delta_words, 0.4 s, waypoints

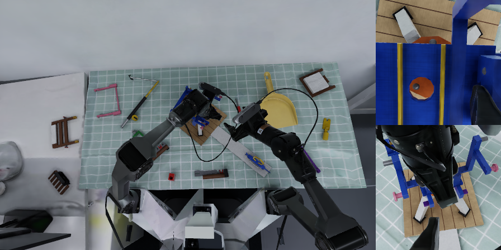R 120 793 274, -49 64 59, 76 0 65, 84. L 18 898 335, 14 97 19, 86 -2 -51, 14. Camera 1062, -6 95 30, 100 6 0

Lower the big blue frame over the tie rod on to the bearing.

R right 0 tipaway 0 open 1 L right 11 down 5 near 1 tipaway 1 close 14
